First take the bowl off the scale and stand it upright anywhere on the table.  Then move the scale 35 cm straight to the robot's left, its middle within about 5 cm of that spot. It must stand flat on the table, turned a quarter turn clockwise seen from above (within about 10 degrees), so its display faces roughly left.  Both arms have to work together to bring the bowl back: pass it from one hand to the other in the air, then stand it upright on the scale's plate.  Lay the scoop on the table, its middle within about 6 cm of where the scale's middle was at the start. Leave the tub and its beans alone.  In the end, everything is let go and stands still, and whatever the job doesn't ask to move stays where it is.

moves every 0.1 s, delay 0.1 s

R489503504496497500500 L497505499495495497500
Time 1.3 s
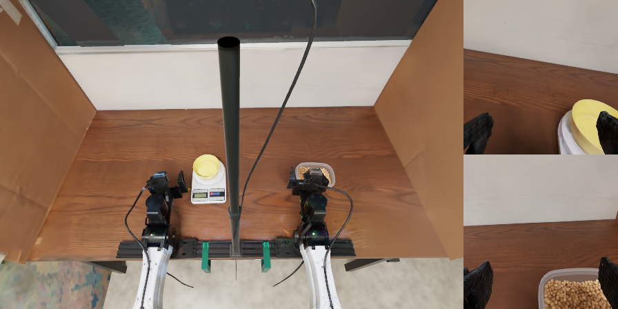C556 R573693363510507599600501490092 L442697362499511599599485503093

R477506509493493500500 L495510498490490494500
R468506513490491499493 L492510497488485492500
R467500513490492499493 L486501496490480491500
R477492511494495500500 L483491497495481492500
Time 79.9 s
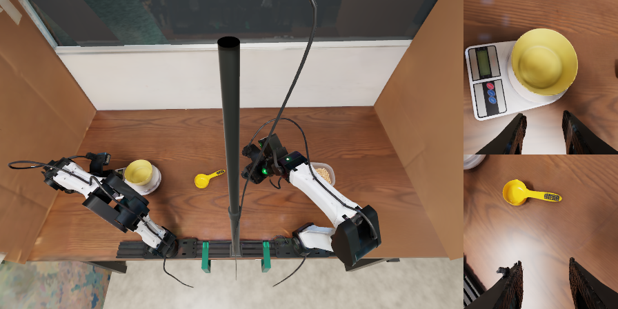C556 R517695359448581526571525565038 L392698356526580554596475491035

hold
hold
hold
hold
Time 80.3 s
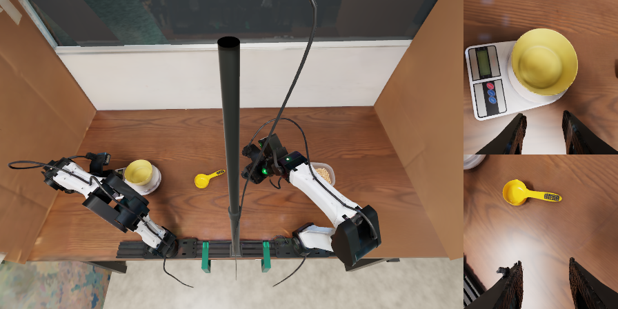C556 R517695359448581526571525565038 L392698356526580554596475492035

done
